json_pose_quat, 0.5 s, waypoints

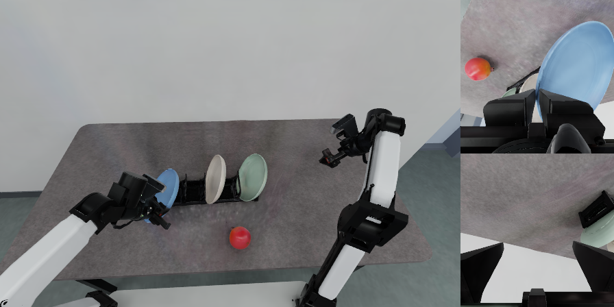R 410 -426 257, 44 23 -87, -47 88 -1, 92. L 255 133 201, 40 -38 -83, 68 73 -1, 5. Camera -71 -45 834, 65 -4 -75, -4 -100 1
{"right": {"position": [0.410, -0.426, 0.257], "rotation": [0.248, -0.237, 0.937, 0.059], "gripper": 0.092}, "left": {"position": [0.255, 0.133, 0.201], "rotation": [0.265, 0.350, 0.891, -0.111], "gripper": 0.005}}

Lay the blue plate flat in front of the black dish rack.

{"left": {"position": [0.186, 0.210, 0.100], "rotation": [0.172, 0.502, 0.833, 0.155], "gripper": 0.000}}
